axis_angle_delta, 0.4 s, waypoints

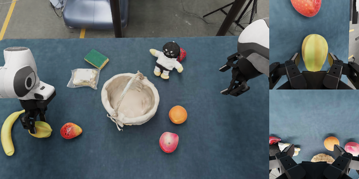R 444 -335 203, 4 34 -94, -99 12 0, 85. L 318 382 54, -55 5 -83, -82 12 55, 64. Camera 118 -26 857, 41 2 -91, 1 -100 -1

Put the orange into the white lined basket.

right position: 0.0 0.0 0.0
left position: 0.4 0.1 0.3; rotation: 0.91 0.28 0.31 1.7; gripper: 6.4
